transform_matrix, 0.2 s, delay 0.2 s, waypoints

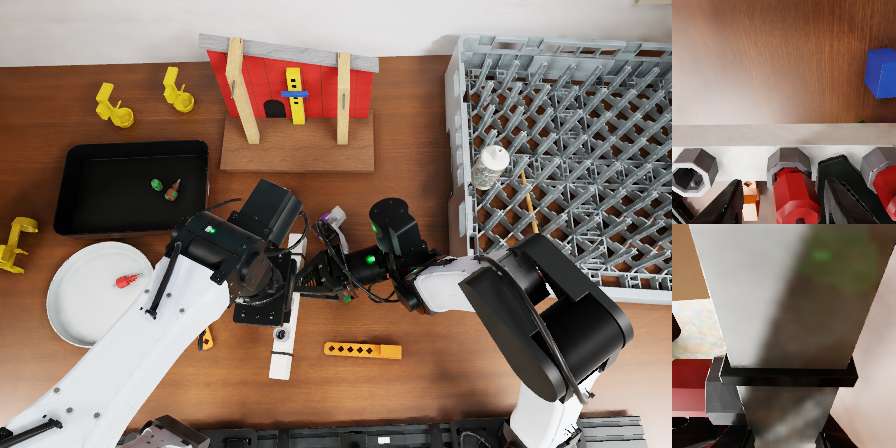R 239 84 90, -21 96 -17, -1 -18 -98, 24. L 212 102 130, -2 -18 -98, 99 -14 1, 40. Camera 70 27 792, 36 -1 -93, -4 -100 0
right matrix: 0.977 -0.010 -0.212 0.239 0.207 -0.179 0.962 0.084 -0.047 -0.984 -0.173 0.090; gripper: 0.024
left matrix: 0.136 0.991 -0.017 0.212 0.975 -0.137 -0.175 0.102 -0.176 0.008 -0.984 0.130; gripper: 0.040

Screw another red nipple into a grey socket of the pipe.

right matrix: 0.979 -0.009 -0.204 0.238 0.199 -0.184 0.963 0.084 -0.046 -0.983 -0.178 0.090; gripper: 0.012
left matrix: 0.140 0.990 -0.009 0.213 0.974 -0.140 -0.177 0.103 -0.176 0.016 -0.984 0.133
